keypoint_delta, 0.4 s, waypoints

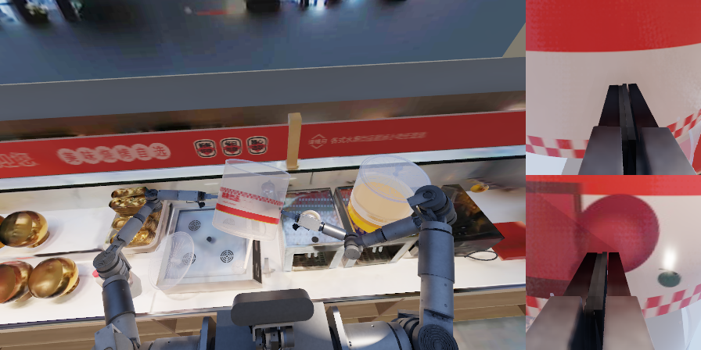R 66 850 576, -92 -9 38, -15 -81 -57, 0. L -231 849 666, 100 8 0, -7 80 60, 0. Camera 1380, -2 73 69, 100 3 0

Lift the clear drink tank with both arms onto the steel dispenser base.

R516493504503498505501500502 L522493506499501508500497499
